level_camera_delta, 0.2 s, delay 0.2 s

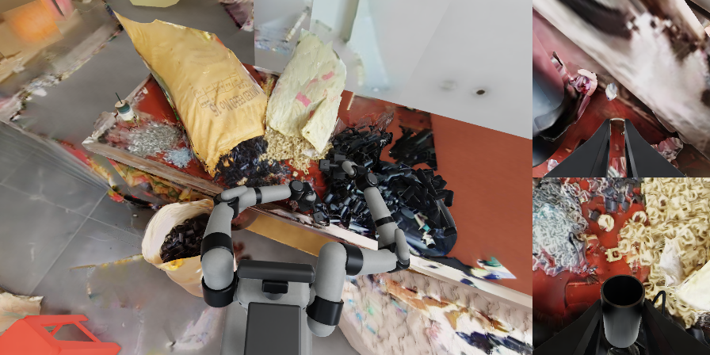R 281 1038 711, -49 75 45, 6 -49 87, 31. L 198 1164 566, 1 100 0, -93 1 -38, 11. Camera 1174, 1 85 53, 100 -1 0

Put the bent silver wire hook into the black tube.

R500500500500500500494 L464454493486454497495
